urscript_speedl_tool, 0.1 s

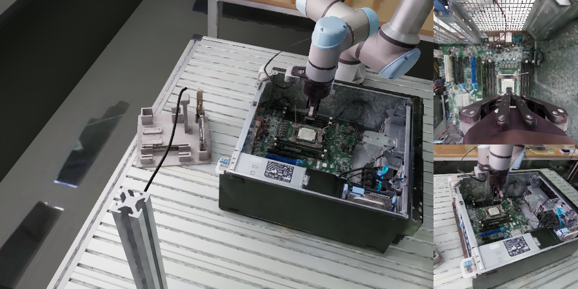R 279 904 862, 1 100 0, 30 0 95, 0. Camera 998, 1 76 65, 100 -1 0

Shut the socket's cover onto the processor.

speedl(in_tool([-0.080, -0.008, -0.004, 0.00, 0.00, 0.00]), a=5)
rq_move(255)
